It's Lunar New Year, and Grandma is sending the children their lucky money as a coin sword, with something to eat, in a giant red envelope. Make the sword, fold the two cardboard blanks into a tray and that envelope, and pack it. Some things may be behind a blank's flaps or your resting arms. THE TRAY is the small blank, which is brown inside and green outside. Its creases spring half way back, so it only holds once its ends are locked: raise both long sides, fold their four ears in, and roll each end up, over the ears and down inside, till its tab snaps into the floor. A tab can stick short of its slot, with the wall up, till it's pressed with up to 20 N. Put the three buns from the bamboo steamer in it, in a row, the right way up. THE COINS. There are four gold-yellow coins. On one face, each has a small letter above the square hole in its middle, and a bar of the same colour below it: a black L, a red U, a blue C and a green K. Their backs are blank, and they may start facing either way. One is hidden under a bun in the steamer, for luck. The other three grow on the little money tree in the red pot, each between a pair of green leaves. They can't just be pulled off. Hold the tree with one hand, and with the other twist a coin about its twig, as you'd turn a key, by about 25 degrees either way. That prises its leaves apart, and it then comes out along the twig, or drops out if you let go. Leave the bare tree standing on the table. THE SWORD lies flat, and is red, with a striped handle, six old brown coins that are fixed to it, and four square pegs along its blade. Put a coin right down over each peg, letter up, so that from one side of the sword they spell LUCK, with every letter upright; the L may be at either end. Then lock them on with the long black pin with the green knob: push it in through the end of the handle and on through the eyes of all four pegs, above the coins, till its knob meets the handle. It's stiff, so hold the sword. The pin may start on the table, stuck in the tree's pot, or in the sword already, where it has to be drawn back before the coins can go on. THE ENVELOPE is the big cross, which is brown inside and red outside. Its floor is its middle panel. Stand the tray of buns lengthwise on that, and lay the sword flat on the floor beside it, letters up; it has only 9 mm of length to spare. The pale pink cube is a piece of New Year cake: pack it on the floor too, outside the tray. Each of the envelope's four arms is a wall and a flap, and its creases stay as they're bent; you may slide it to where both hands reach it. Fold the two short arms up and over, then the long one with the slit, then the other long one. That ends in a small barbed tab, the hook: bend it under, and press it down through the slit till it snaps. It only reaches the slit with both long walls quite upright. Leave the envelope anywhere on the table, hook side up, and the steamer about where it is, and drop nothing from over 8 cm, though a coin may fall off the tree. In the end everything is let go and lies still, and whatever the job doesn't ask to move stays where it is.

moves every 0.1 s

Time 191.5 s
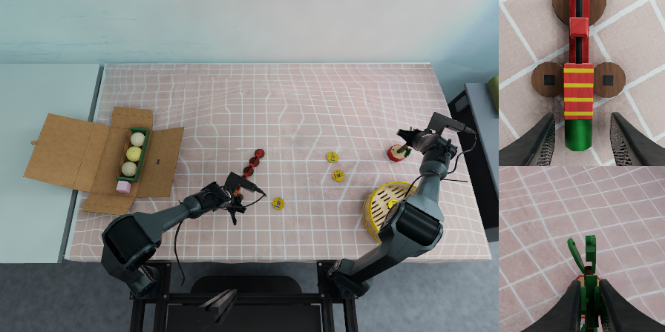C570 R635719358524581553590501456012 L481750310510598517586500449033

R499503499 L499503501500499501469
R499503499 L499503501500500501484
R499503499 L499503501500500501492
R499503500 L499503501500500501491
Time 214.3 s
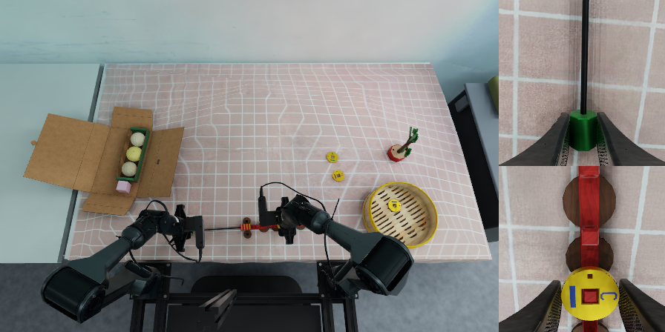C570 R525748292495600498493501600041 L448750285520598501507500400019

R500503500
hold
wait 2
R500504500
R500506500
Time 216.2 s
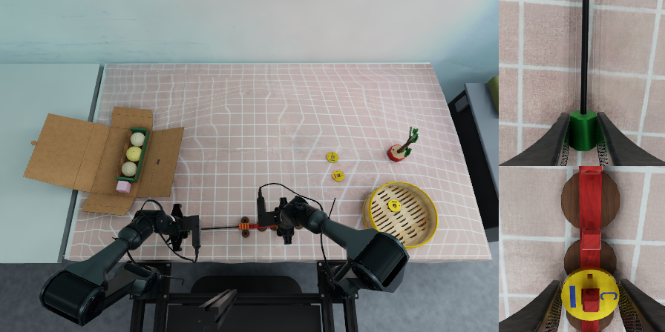C570 R524751292493600499493500600041 L446750286520598502507501400019

R503502499 L499501497
R503501499499500499516 L500501498
R503501499499500499516
R502501499500500499510
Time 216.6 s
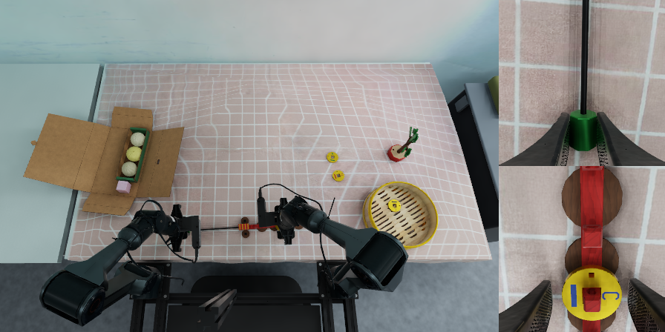C570 R524752292494600499493501600055 L446750285520598502507500400019

hold
hold
hold
R500496501
R500495501
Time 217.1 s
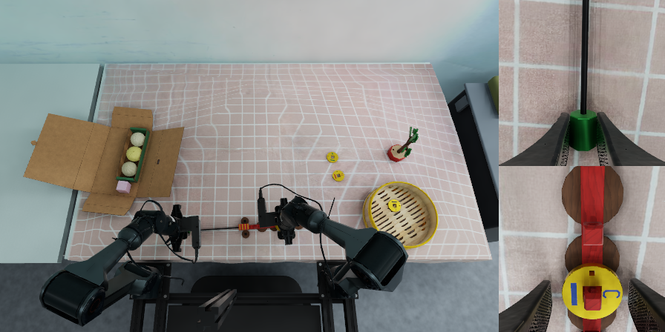C570 R525752291495600498493501600055 L446750285520598502507500400019

R501479503505501506500
R501463505511502511500
R512454516514516514500
R524454526513529514500
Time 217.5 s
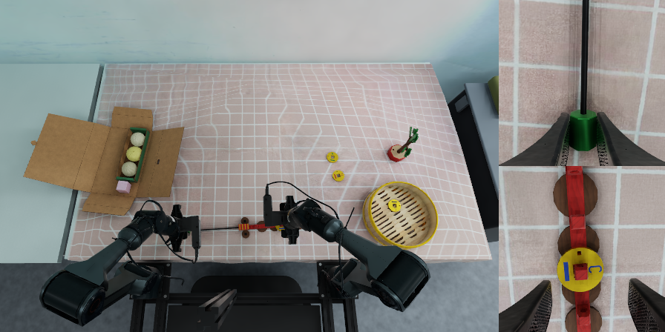C570 R526743293486599508497492600055 L446750285520598502507500400019

R533460533509541512500
R535466534506545511500
R535470534504547510500
R534470534504547510500
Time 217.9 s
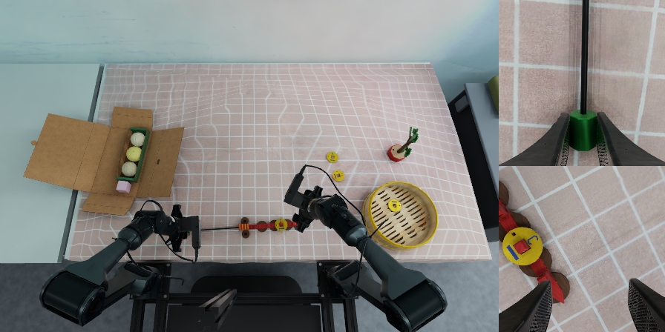C570 R540732304484596523551488585055 L446750285520598502507500400019

R535473531503548510500
R538476528501548510500
R540481524500548510500
R541484520499548509500
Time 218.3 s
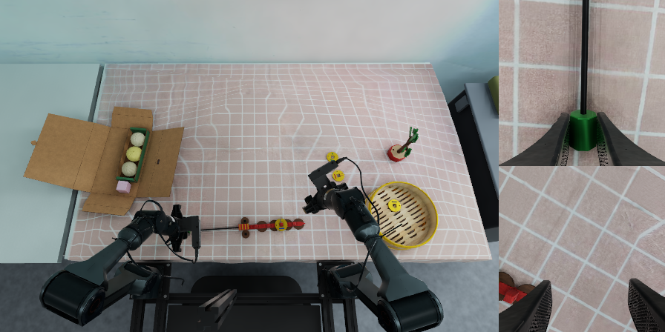C570 R553728312490595529589495545055 L446750285520598502507500400019

R541488517498548509500
R542491515497547508500
R543493513497547508500
R544494513497547507500
